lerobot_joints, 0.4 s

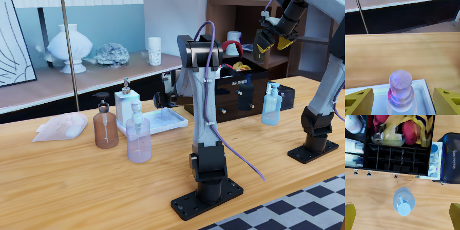R joints -13 77 98 -82 -6 -12, 277 -279 304, 49 -2 -87, 0 -100 2, 93. L joints -21 112 54 36 -11 -5, 494 73 89, 91 -15 -38, -16 -99 1, 57. Camera -445 618 503, 78 -48 -41, -53 -85 0
{"right_j1.pos": -13.3, "right_j2.pos": 76.7, "right_j3.pos": 97.9, "right_j4.pos": -82.3, "right_j5.pos": -5.6, "right_j6.pos": -12.2, "right_grip.pos": 100, "left_j1.pos": -20.9, "left_j2.pos": 112.3, "left_j3.pos": 53.9, "left_j4.pos": 36.0, "left_j5.pos": -10.8, "left_j6.pos": -5.0, "left_grip.pos": 61}

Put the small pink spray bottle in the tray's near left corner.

{"right_j1.pos": -13.3, "right_j2.pos": 76.7, "right_j3.pos": 97.9, "right_j4.pos": -82.3, "right_j5.pos": -5.6, "right_j6.pos": -12.2, "right_grip.pos": 100, "left_j1.pos": -20.3, "left_j2.pos": 115.8, "left_j3.pos": 54.6, "left_j4.pos": 35.8, "left_j5.pos": -9.1, "left_j6.pos": -4.6, "left_grip.pos": 61}
